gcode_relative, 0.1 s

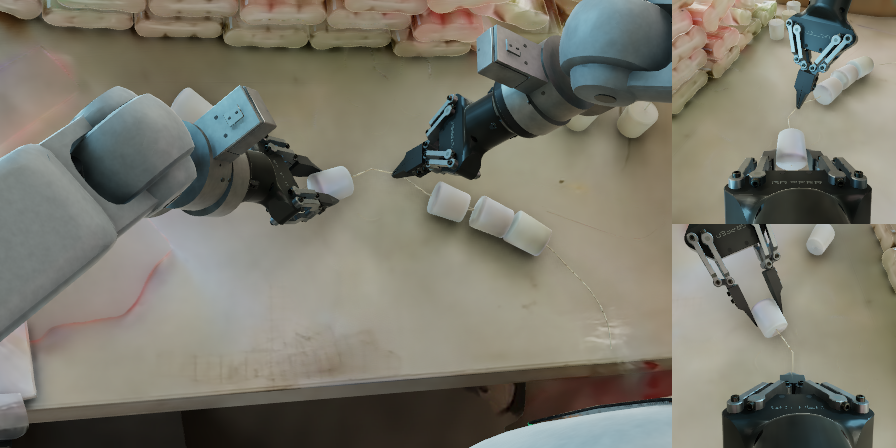R 464 -28 29, 6 46 -89, 99 -13 0, 0. L 444 57 35, 28 -66 -70, -92 -39 0, 37. Camera 16 213 861, 41 -18 -89, -8 -98 16

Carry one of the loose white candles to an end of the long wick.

T1 G91 G1 X0.0 Y0.0 Z0.0 A0.0 B0.0 C0.0 S0.0
T2 G91 G1 X2.7 Y-4.0 Z-0.7 A-0.3 B0.2 C-2.5 S26.6
